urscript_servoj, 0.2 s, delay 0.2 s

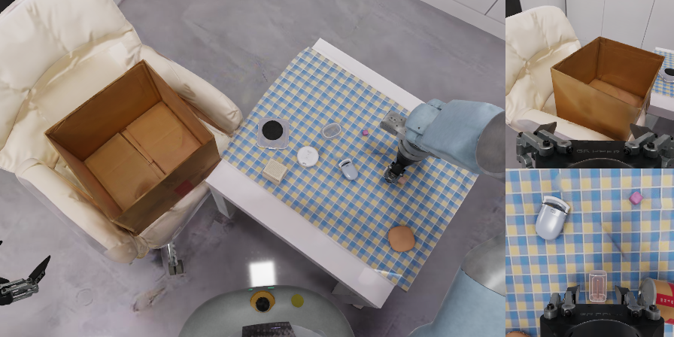R joints -116 -67 26 92 105 -22 -23, 430 -388 20, -7 -7 -100, 70 -71 0, 52. L joints 132 -51 -111 -122 -55 33 50, 294 454 257, 75 -32 -59, -38 -93 2, 104. Camera 171 18 1075, 28 -3 -96, -10 -99 0
servoj([-2.0212, -1.1680, 0.4488, 1.5972, 1.8385, -0.3775, -0.3983]) # right
rq_move(127) # right
servoj([2.3085, -0.8872, -1.9413, -2.1209, -0.9616, 0.5710, 0.8641]) # left
rq_move(0) # left

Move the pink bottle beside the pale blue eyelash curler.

servoj([-2.0347, -1.1642, 0.4520, 1.5863, 1.8384, -0.3697, -0.3993]) # right
rq_move(227) # right
